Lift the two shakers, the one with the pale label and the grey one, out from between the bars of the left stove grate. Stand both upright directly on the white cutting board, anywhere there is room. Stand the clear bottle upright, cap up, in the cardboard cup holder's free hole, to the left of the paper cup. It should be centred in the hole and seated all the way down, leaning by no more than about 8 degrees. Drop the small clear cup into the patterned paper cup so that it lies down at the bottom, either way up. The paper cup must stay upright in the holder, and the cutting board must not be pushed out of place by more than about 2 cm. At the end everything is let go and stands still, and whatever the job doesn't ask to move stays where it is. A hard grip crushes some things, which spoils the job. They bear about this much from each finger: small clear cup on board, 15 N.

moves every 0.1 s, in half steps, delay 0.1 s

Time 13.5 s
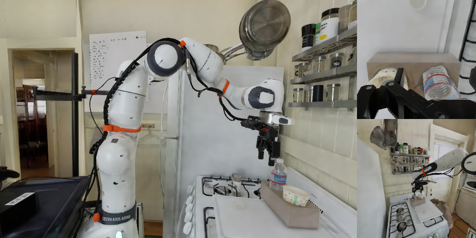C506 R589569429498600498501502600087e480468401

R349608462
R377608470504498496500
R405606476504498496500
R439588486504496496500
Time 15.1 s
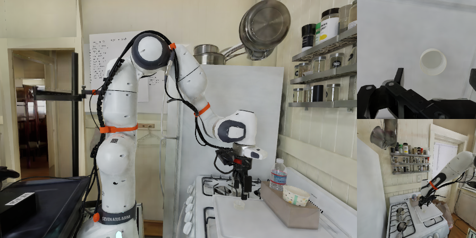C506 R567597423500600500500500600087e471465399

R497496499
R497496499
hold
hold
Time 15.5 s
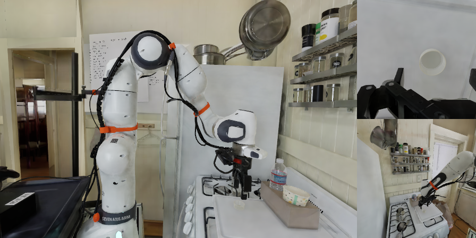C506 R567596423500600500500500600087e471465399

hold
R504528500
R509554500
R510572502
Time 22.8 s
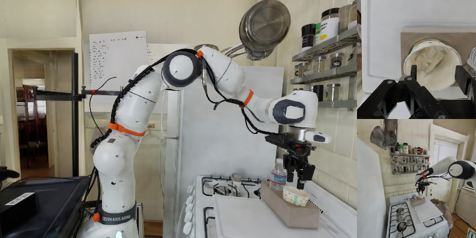C506 R613576408500600500500500600055e497477398

R498376501
R492338502
R475354544500486504514
R458386586500472504514
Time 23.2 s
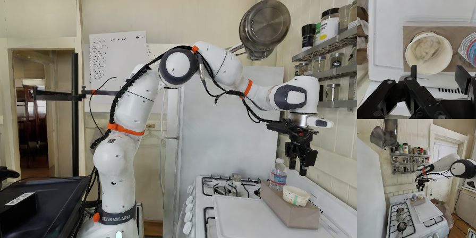C506 R614560409502600500499500600056e495475399

R444444629500460504511
R436486653498452505500
R431524656496448506500
R428546646496446504500
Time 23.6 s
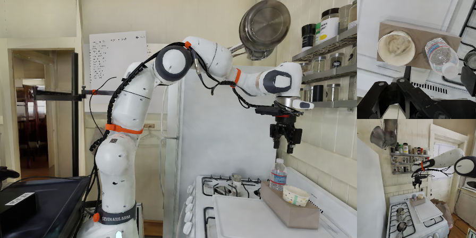C506 R608549429502600502479499598069e490473402

R434572627495446503500
R442590615496446500500
R449608602495446498500
R453618598494446496500
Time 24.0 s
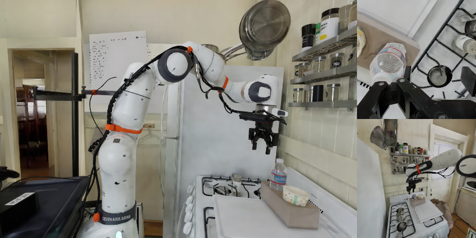C506 R597559453499600503452497588069e488473407

R458624599494446496500
R462628602494446496500
R467620599496450497500
R473610592496452497500
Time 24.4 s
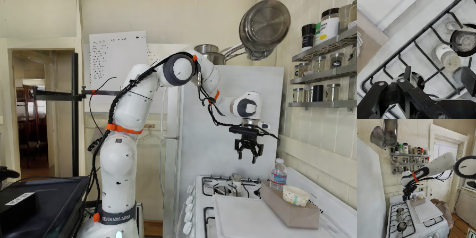C506 R588579472499600502428498569069e491475412

R482588572496462497500
R491568554496470497500
R502540530496482497500
R509518513498490496500
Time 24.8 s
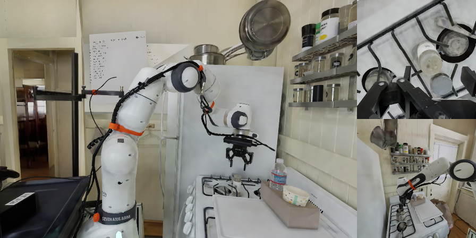C506 R583591483498600501417498556069e494479416

R514506502498494496500
R515500499
R513500498
R513500498
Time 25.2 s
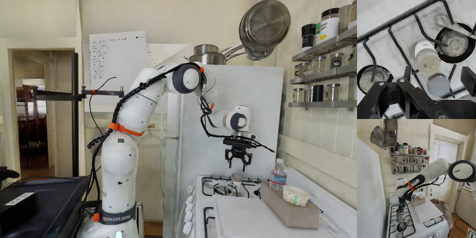C506 R584592483499600501416499554069e495480417

R511500499
R510502502
R507502501
R504504503
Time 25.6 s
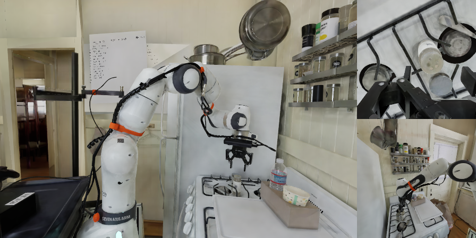C506 R585591483500600500415500553069e495480417

R501504502
hold
hold
hold
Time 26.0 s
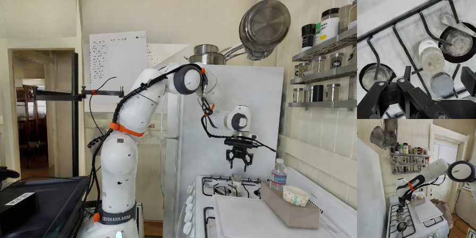C506 R585592483500600500415500553069e496480417

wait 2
R500522500
R502546499
R503562501
R503572501
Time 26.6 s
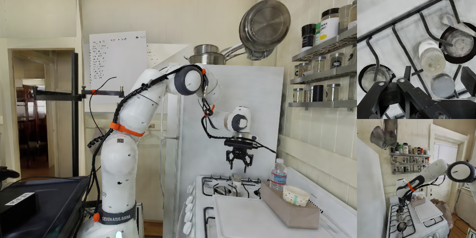C506 R585594483500600500416500554069e497481417

R502572499
R499566498
R498560496
R499556494
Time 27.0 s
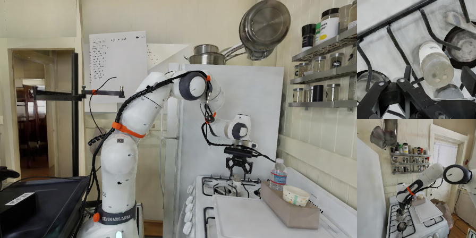C506 R586606484499600500416499554069e502486419

R499538494
R499522494
R497508495499500498460
R497502495499500498460
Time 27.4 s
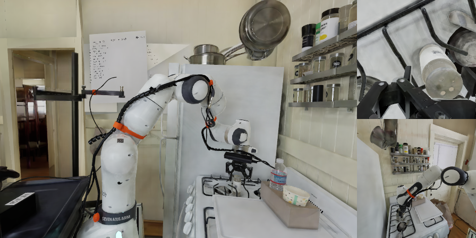C506 R586611484499600501416499554067e504488419

R497500495498500496460
R497500495499500498460
R495500494499500498460
R495500494499500498460
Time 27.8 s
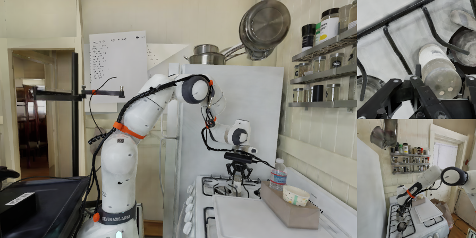C506 R586611484500600501416499554044e504488420

R495500494499502498460
R495500494498502501460
R495500494
R496500496
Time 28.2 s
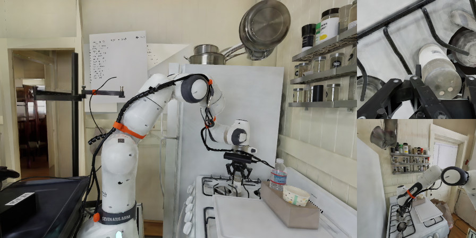C506 R586611483500600500416500554044e503487420

R496500497
R496500497
R497470499
R497438499
R497388499
R499344503
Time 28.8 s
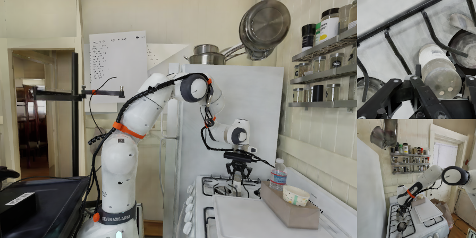C506 R586608483500600499416501554044e501486419

R497334472
R493344441
R486396393505496502490
R482444354506494504490
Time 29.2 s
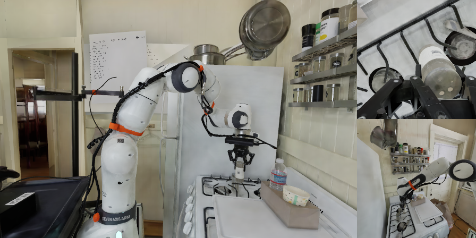C506 R586585475502600498417503556044e492477414

R475478331504494504490
R474492325504494504490
R478492336506494499490
R481488348508494498490
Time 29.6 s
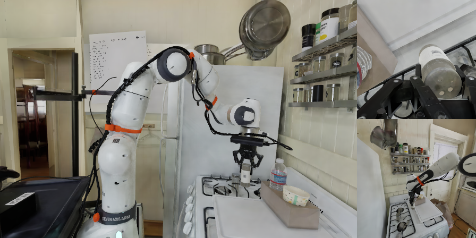C506 R584584450498600497417501556044e485471406

R482498381507494496490
R488510410509494495490
R494526454508494494490
R501536484507492496490
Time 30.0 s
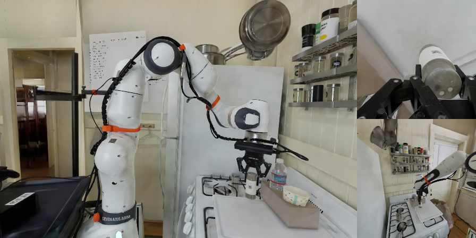C506 R581587428498600497418500557044e479468401

R504530504507492496490
R512522514507492496490
R519516515506494495490
R522516516507494496490
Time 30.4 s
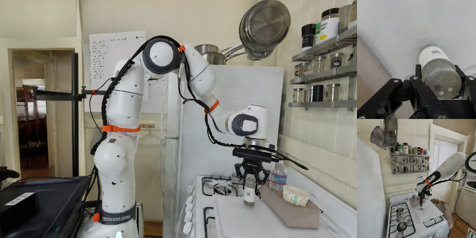C506 R579592426498600498417500556044e479468400

R523510515505494497490
R523504515505494497490
R526500516504494496490
R526496516504494496490
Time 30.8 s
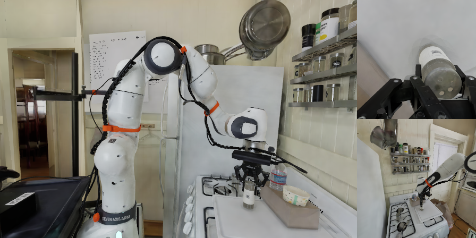C506 R578594426498600498417500556044e480468401

R525496514504494496490
R523496515505494497490
R521496514505494497490
R518496513
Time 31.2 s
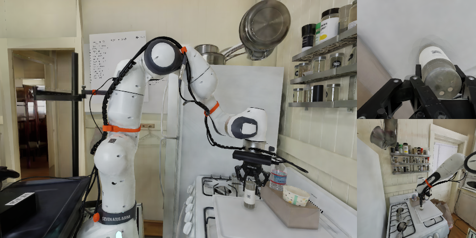C506 R580594427499600498416500555044e480468401

R513498509
R509498504
hold
hold
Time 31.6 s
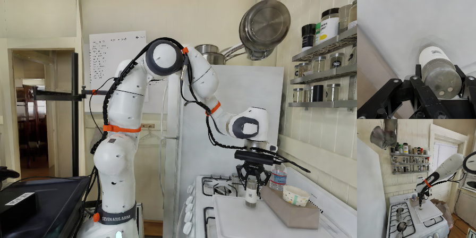C506 R582593428500600500415500553044e482469401

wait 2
R496500500
R496500500
R496500497
R496500497
R496500497
R496500497
R496500497498502501525
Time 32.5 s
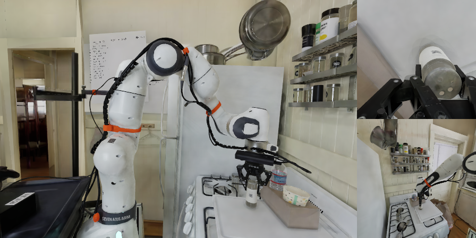C506 R582594428500600500415500553044e482469401

R496500497498502501525
R496500497498502501525
R496500497498502501517
R496500497498502501508
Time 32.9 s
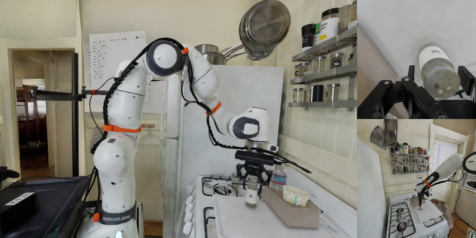C506 R582594428500600500415500553065e482469401

R496500497
hold
hold
hold
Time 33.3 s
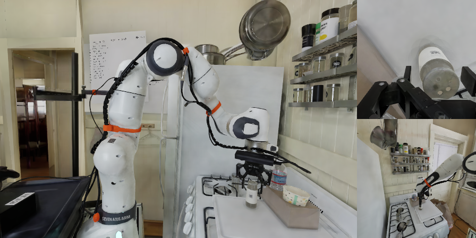C506 R582594428500600500416500554069e482469401

hold
hold
hold
R500464500
R500430500
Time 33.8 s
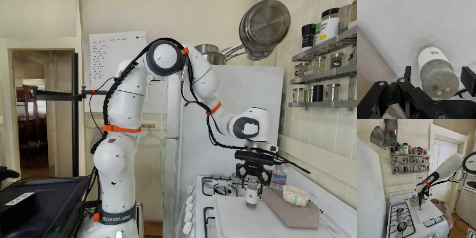C506 R581594428499600500416499554069e481469401

R503394523
R506370546
R507408597
R509454637
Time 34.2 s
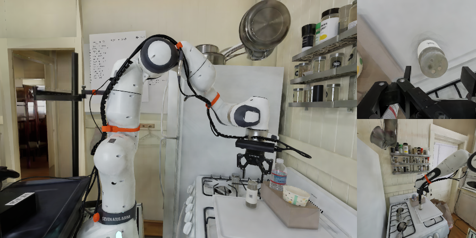C506 R582578432500600499416501554069e477467401

R511510663
R516544669
R526566666
R534574664
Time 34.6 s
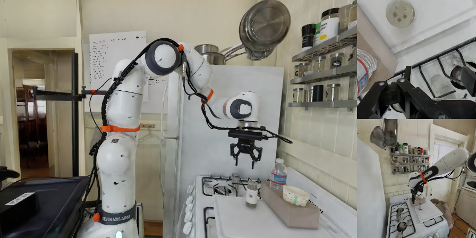C506 R581577453501600499416501554069e479469405

R541576665
R543574669
R543568660
R540564650
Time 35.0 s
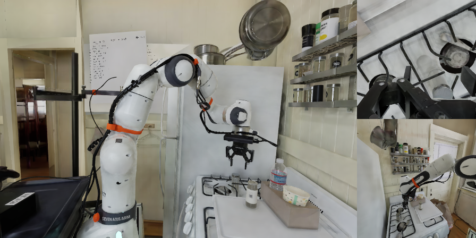C506 R582587479500600499416501554069e492477414

R536554621
R531544596
R525530559
R522518534
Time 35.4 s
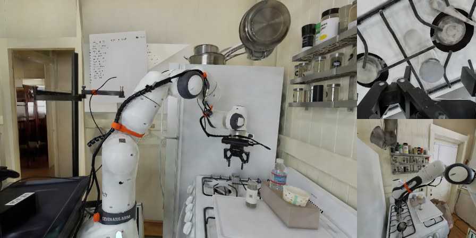C506 R585593494500600499416501554069e499484421

R517510516
R512508510
R509508509
R508510507
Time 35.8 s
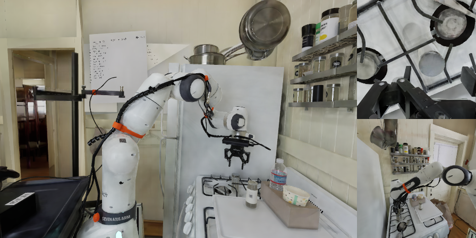C506 R586593495500600500416500554069e501486423

R506510508
R504510507
R501506506
R500502504
